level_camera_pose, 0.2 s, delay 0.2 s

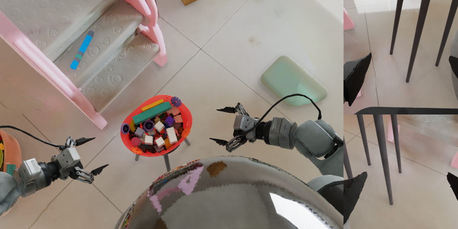R 132 895 233, -79 55 27, 28 -8 96, 92. L -218 895 147, 68 59 43, 53 1 -85, 92. Camera 1236, 0 96 28, 100 0 0
R533724308421555527528492596092 L446724287568559543553501415092

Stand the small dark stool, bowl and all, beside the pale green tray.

R529732303421558520520493598092 L452733287573560533541501409092
